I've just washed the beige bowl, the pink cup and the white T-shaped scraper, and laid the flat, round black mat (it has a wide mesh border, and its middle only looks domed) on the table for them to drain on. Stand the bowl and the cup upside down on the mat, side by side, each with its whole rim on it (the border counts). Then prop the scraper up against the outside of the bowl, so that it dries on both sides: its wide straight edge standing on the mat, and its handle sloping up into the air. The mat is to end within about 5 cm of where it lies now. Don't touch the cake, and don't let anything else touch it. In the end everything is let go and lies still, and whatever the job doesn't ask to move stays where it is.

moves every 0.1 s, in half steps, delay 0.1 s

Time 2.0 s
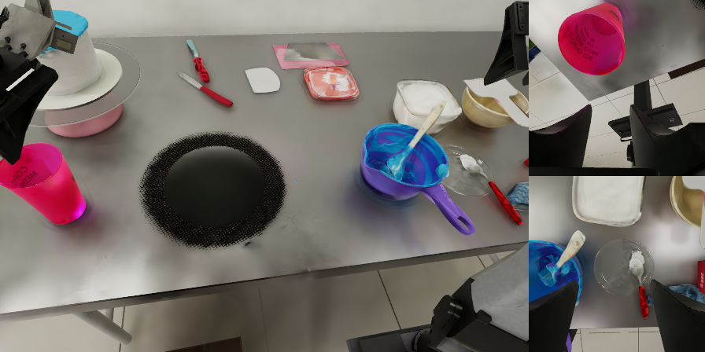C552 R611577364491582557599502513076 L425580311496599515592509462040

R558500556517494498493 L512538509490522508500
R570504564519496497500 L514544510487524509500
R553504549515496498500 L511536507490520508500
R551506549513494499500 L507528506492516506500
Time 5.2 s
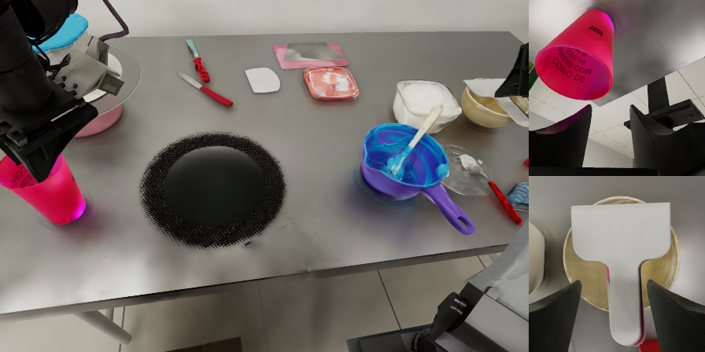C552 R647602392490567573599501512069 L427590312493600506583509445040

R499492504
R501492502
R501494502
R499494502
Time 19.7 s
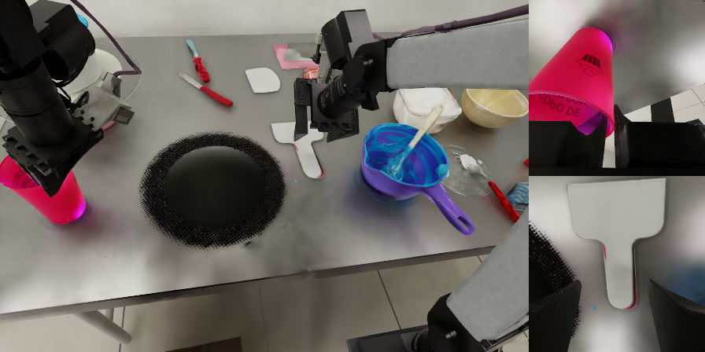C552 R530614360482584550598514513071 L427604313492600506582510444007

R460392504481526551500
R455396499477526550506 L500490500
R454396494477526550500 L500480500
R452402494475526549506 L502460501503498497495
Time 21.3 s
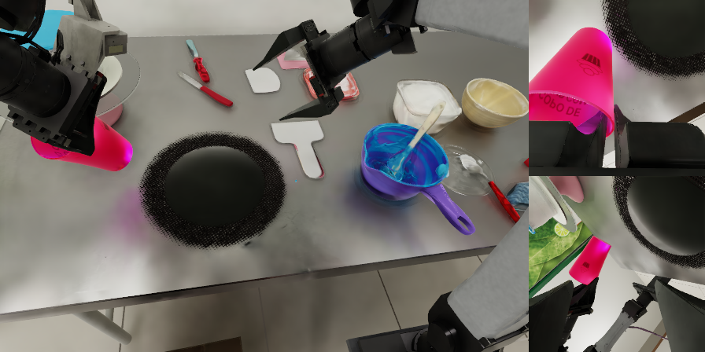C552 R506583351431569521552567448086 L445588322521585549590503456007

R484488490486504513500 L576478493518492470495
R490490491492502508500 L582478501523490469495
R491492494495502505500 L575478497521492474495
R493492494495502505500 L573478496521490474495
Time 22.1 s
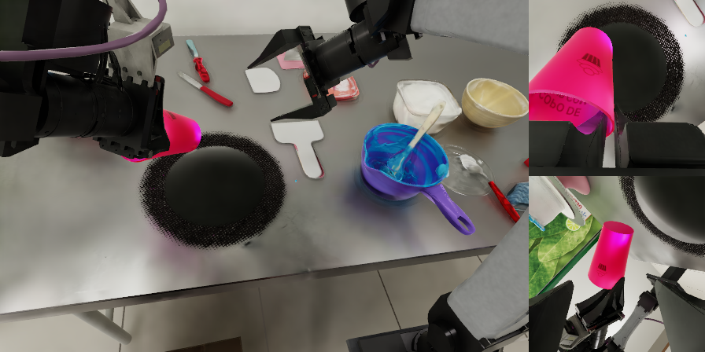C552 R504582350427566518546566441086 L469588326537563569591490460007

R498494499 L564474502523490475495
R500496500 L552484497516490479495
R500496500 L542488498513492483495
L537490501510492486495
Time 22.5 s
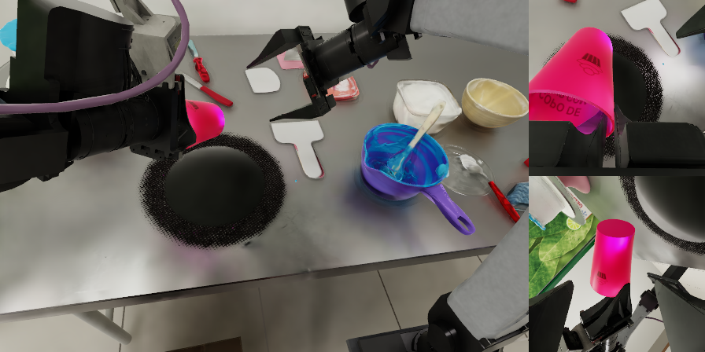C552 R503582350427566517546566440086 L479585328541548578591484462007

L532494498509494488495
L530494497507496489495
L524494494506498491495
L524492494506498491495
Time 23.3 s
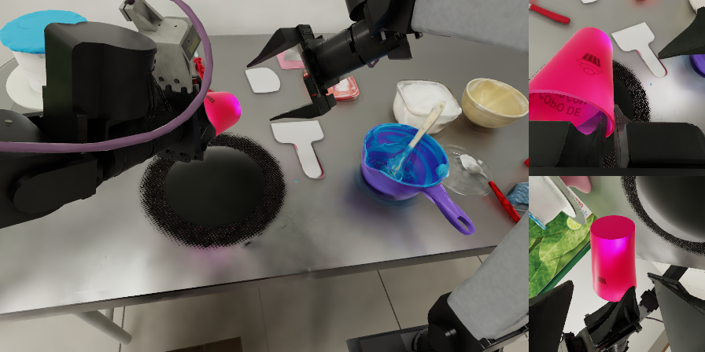C552 R503582350427566518546566441086 L485584330541538583591481464007

L512494493
L513492491
L513492491
L512492493
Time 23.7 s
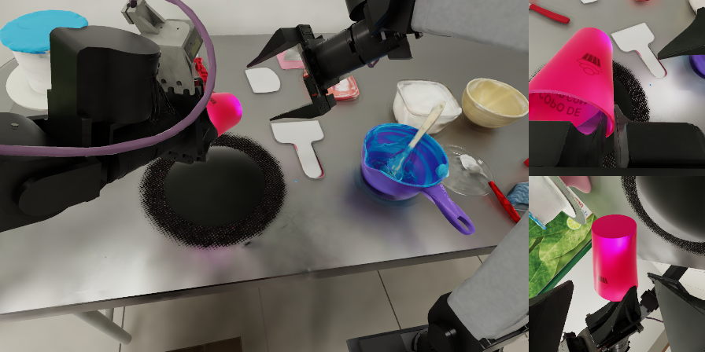C552 R503582350427566518546566441086 L486585330540538583591480465007

L510492492
L507492496
L505494497
L502494499
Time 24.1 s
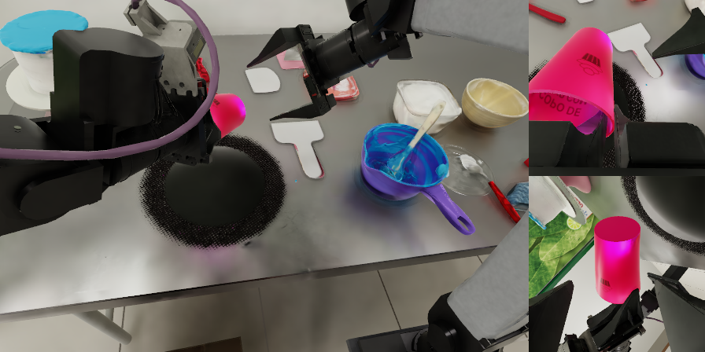C552 R503582350427566518546566441086 L487584329541537583591479464007

L500494500
L500494500
L500494500
L500494500
L500494500
L500494500
L500496500
L500496500
L500496500
L500496500
L500496500
L500496500
L500496500
L500496500
L500496500
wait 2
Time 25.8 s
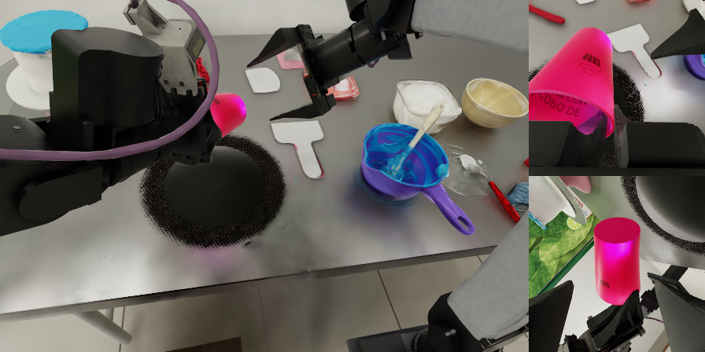C552 R503582350427566518546566441086 L487584329542537583591479464007

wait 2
R497500497
R491502494500498500500
R483504485498496501500
R476506479495496503500
R471510476495496503500
R468510473493498504500
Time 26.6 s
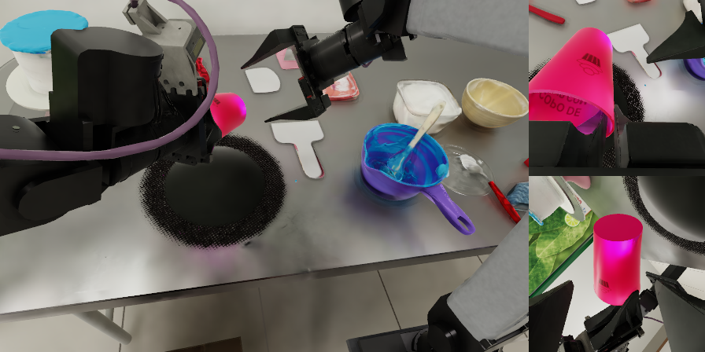C552 R501582348426565517547568443086 L487584329542537583591479464007

R459516475491500504500
R452520477491502502500
R450530485490504499500
R456538495490506497500
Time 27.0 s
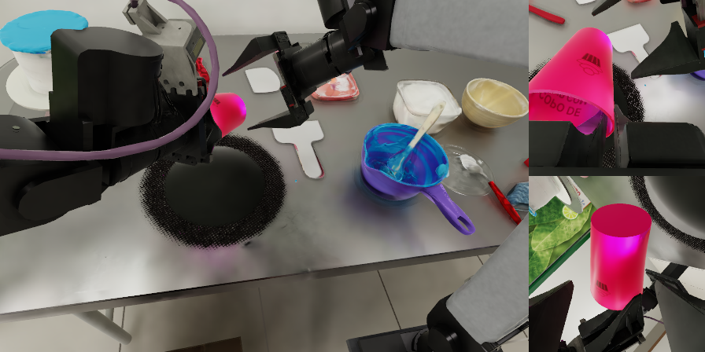C552 R493583344424563515547570446086 L487584329542537583591479464007

R472540503488508497500
R478548507487508495500
R480556507485508494500
R478558507485506494500
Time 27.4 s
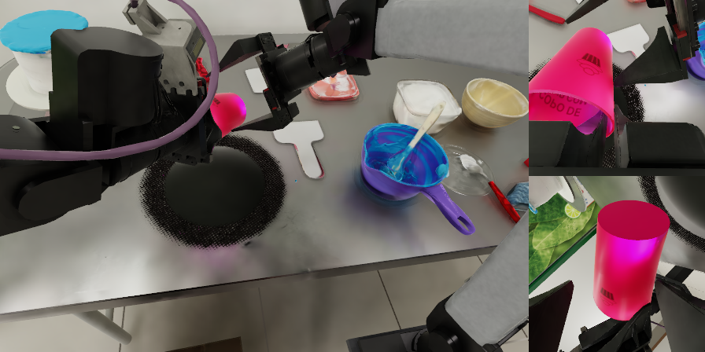C552 R487584344423562516546571446086 L487584329541537583591479464007

R482554506485506494500
R484550504487506495500
R484548504489506495500 L505500497
R484546504489504495500 L505500497
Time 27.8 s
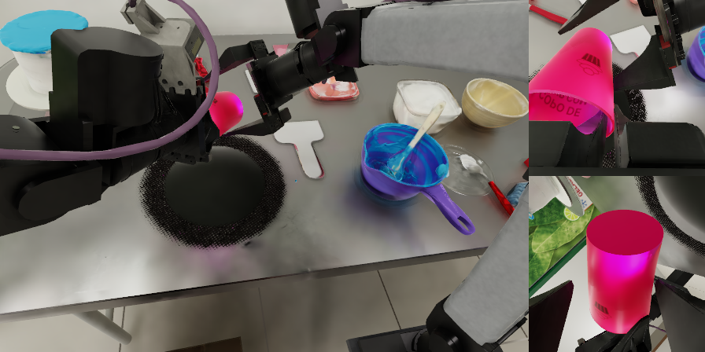C552 R485587345423562516545570446086 L486584329540536584592480466007

R484546504487504495500 L505500497
R486544505487504495500 L505500497
R490536506489504495500
R494530507491504496500
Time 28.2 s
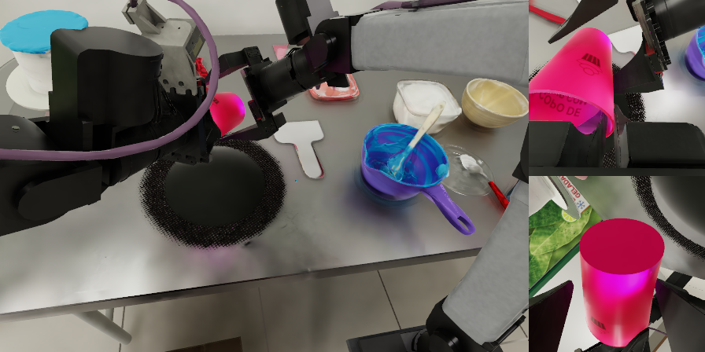C552 R483590344424563515546569444086 L487584329541536584591479464007

R494526507492504498500
R496524507492504498500
R496526507493504496500
R497526505491504496500
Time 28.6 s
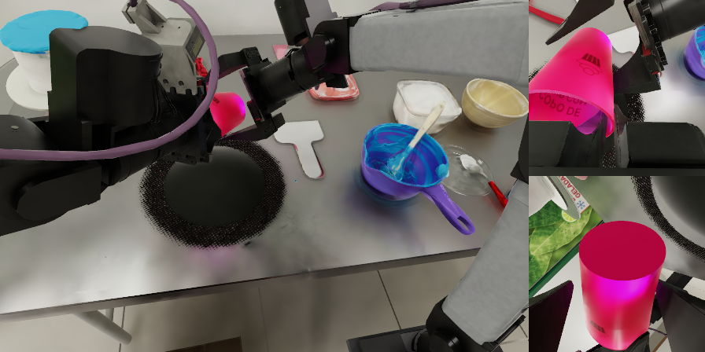C552 R482591345424563515546569444086 L487583329541536583591479464007

R497522505493504496500
R497510503
hold
hold
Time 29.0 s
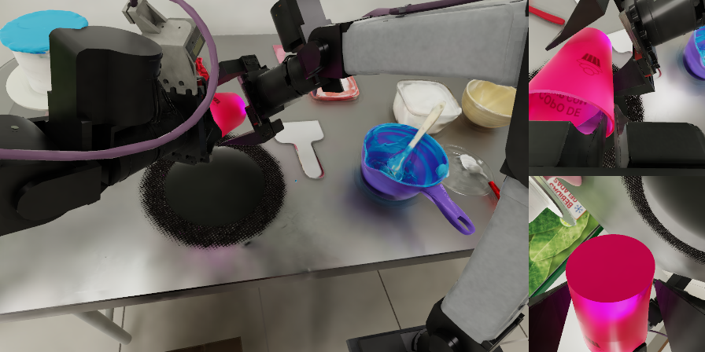C552 R482594345425565514546566441086 L487583329542536583591479464007

hold
R499498502500500500469
R499498502500500500469
R499498502500500500482
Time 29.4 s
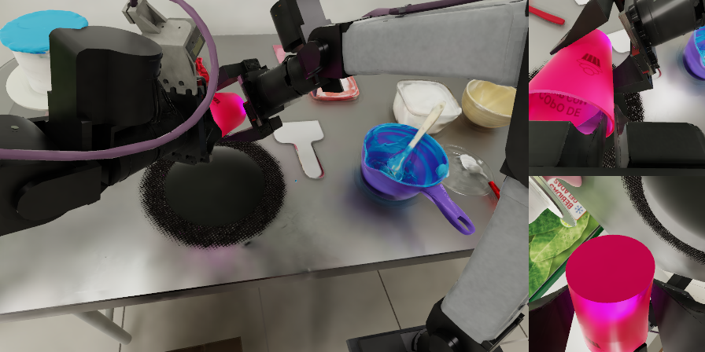C552 R482594345425565514546566441073 L487583329542536583591479464007

R499498502500500500484
R499498502500500500484
R499498502500500500484
L500502500500500500527
L500500500500500500527
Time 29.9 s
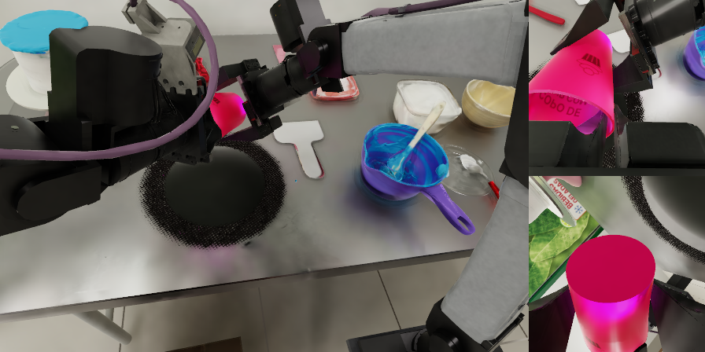C552 R482594345425565514546566441073 L487583329542536583591479464009

L500502500500500500520
R500496500
R500496500
hold
L495498488
L489492479
R500498500506500500490 L477480455498502501500
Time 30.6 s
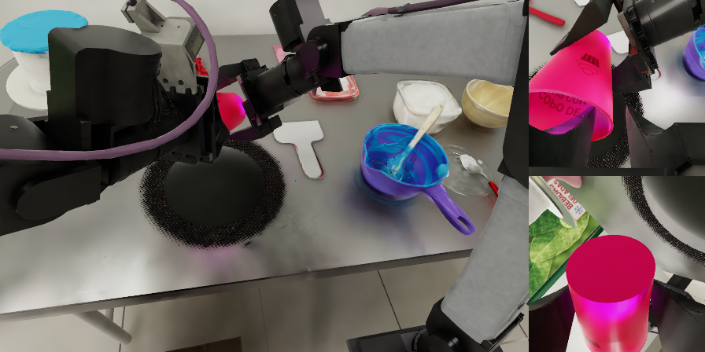C552 R482594345425565514546566441073 L487582329542535584591478464032

R499498502509500498490 L463478437495504503500
R499498502511500497490 L470486447496504501500
R497498503518498494490 L470480449494510500500
R495498505527496491490 L467484446487516503500
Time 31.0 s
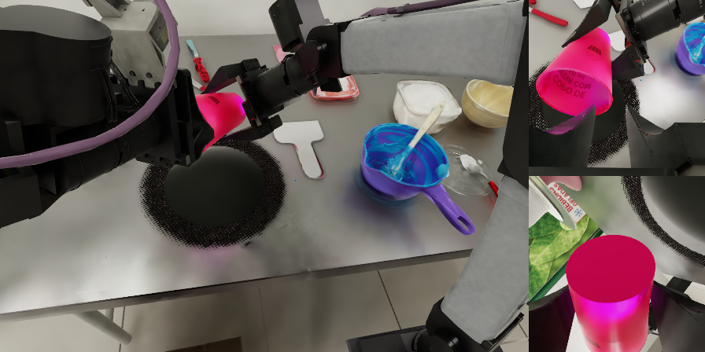C552 R482595346426566516547566441073 L482576321543535583590478463032

R495496505530496489490 L467480446487520501500
R496494507539496485490 L469458453488524497500
R497492512543496484490 L465448458488528497500
R502488509539496485490 L478448472493524496500
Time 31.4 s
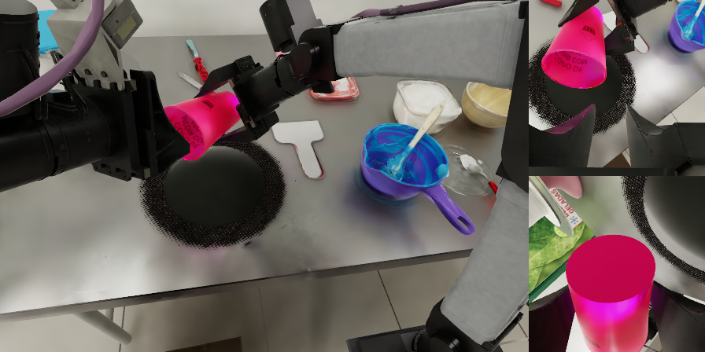C552 R480596347430568523551570450073 L476573311549543576587475457032

R504490507541496484490 L491444479500524494500
R503492511546498481490 L493456480499522496500
R503494511551498478490 L495474488498516499500
R506500508552498474490 L499478496502510499500
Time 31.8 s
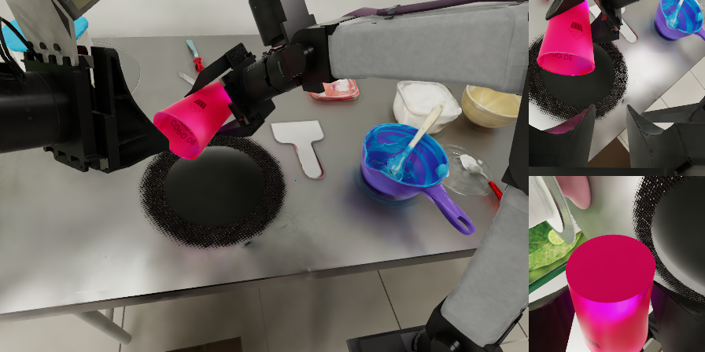C552 R478594350434566535557575465073 L473566308557544569582471451032

R510504511553498472490 L500484500502506501500
R511506513553500470490 L498488501
R513504514553500470490 L495488503
R513504514551500470490 L495488505
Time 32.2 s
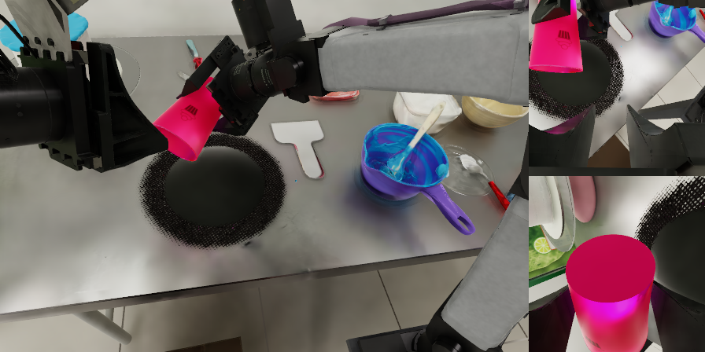C552 R475594352440562550565575485073 L473565307559544567580470448032

R515500514551500470490 L497492505
R515500514553502470490 L497496503
R517500515553502470490
R517502513551502470490
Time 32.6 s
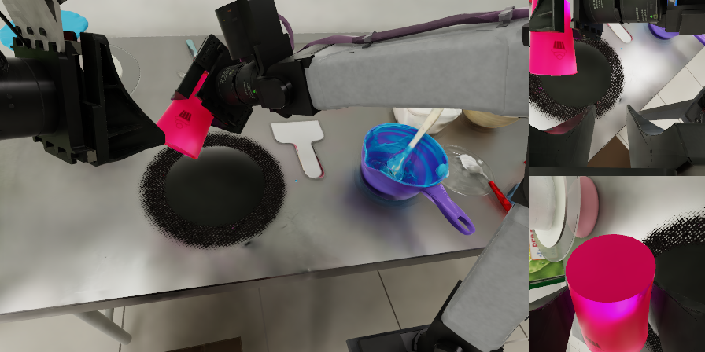C552 R473594354445554564572569505073 L472564307560543567580471447032

R520504511550502467490
R520506511550502467490
R520512509550504466490
R520520509548504465490
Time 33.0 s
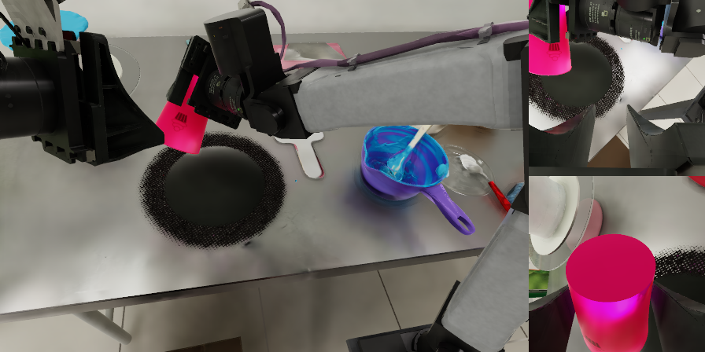C552 R471592357449539576578558523073 L472564307560543567580471447032

R523532508545504462490
R523542506544506460490
R524550504542506457490
R522550502542506457490
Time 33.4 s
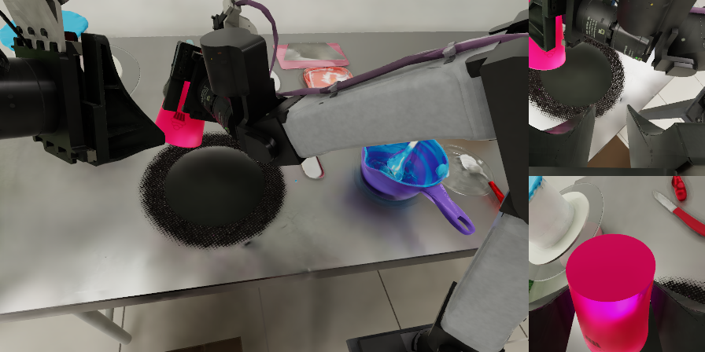C552 R470590359452521585583543536073 L472564307560544567580471447032

R524548502542506457490
R525550500542506457490
R525554498538504458490
R524558496536504458490
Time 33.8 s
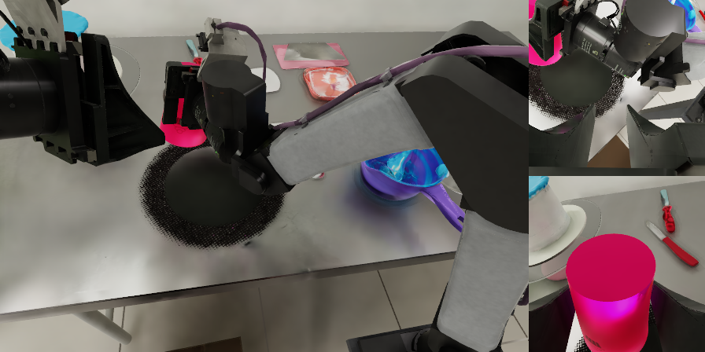C552 R470591360454503589587524544073 L472564307560544567580471447032

R522560495524504465490
R520560493514504471490
R519552490508504477490
R519544492506504483490
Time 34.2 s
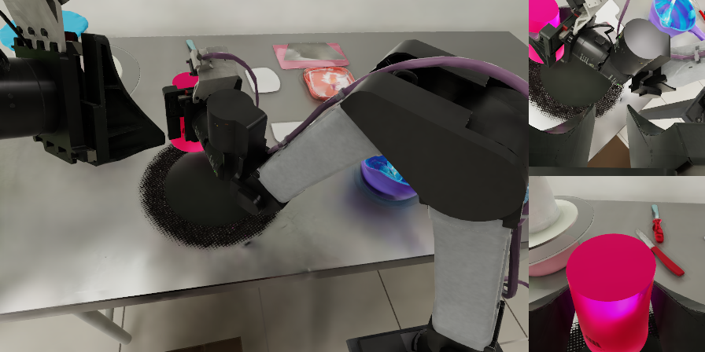C552 R471596360455496589589507545073 L472564307560544567580471447032

R517538492504502486490
R517542490501502488490
R517542490499502489490
R515540489499502489490
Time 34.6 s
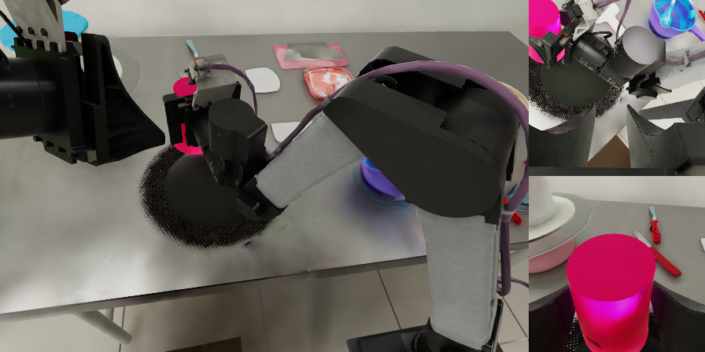C552 R471598360455494589589504545073 L472564307560544567580471447032

R515534491499502489490
R515528491498502491490
R515526489498502491490
R515526489498502493490
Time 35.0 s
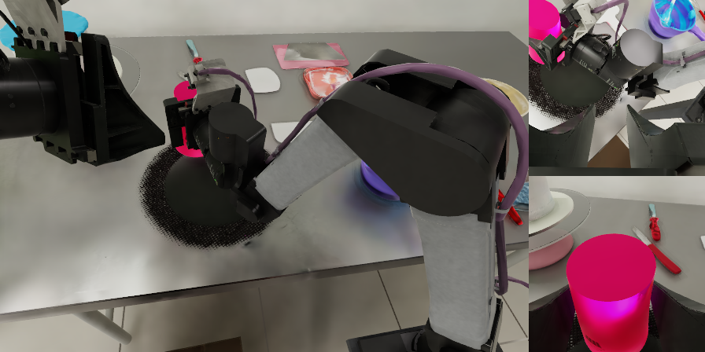C552 R471600360455495589589503545073 L472564307560544567580471447032

R515524489498502493490
R512520493500502494490
R507512496
R504506499
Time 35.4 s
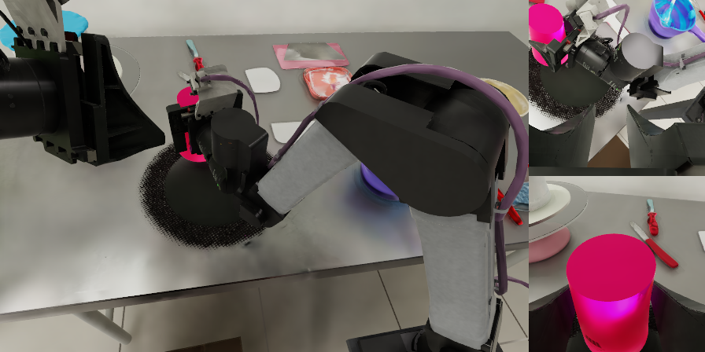C552 R472602359456497589590501545073 L472564307560544567580471447032

hold
hold
hold
R500506500 L499494510500498500511
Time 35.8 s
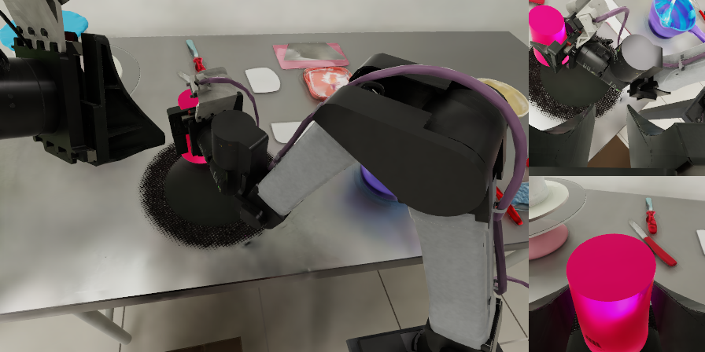C552 R473603359456497590590500544073 L472564307560544567580471447032

R500512500 L496488522499496498511
R500522500 L490474545497490497532
R500526500 L487464559495488497525
R500522500 L491466549495490497515
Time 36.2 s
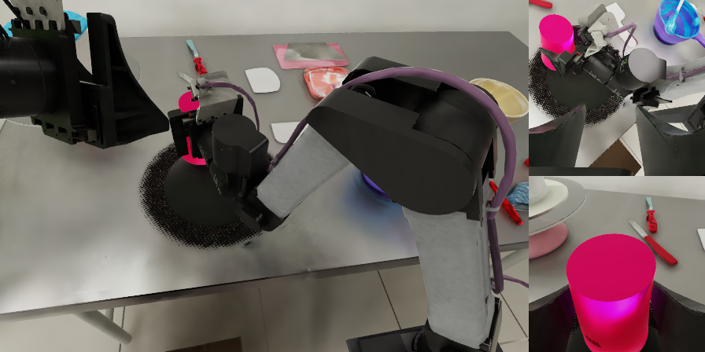C552 R473605359456496590590500544073 L471561313557544569582471451060

R500516500 L496470555493490494518
R500512500 L498474562491486494518
R500508500 L500482549493490494510
R500506500 L504496534495490497500
